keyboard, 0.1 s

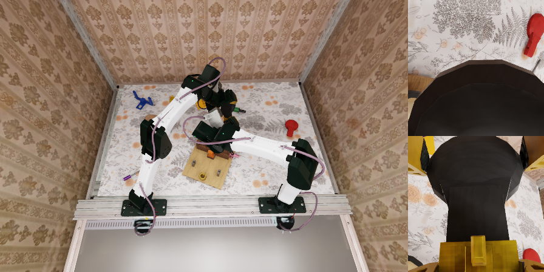R 85 732 475, 30 46 84, 75 -65 8, 41. L 84 744 572, 64 76 13, 75 -65 9, 80. Camera 958, -2 87 49, 100 3 0

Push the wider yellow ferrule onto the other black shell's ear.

R> w2 x41 L> x41
